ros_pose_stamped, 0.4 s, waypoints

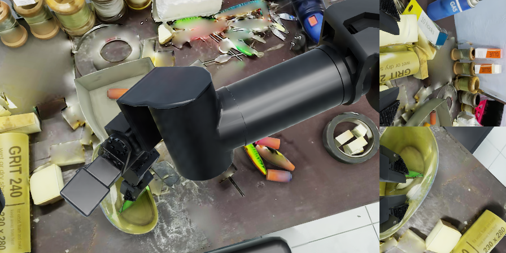R 309 100 69, -12 33 -94, 79 60 11, 20. L 374 331 144, 79 -22 -57, -26 -96 0, 82. Camera 167 -3 767, 30 -8 -95, -26 -97 0
right_pose: {position: {x: 0.3089, y: 0.0995, z: 0.0692}, orientation: {x: -0.429, y: -0.886, z: -0.126, w: 0.127}}
right_gripper: {position: 0.0197}
left_pose: {position: {x: 0.3736, y: 0.3307, z: 0.1437}, orientation: {x: 0.878, y: -0.117, z: 0.461, w: 0.062}}
left_gripper: {position: 0.0824}

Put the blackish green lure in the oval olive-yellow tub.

right_pose: {position: {x: 0.3121, y: 0.0837, z: 0.1100}, orientation: {x: -0.406, y: -0.900, z: -0.114, w: 0.110}}
right_gripper: {position: 0.0204}
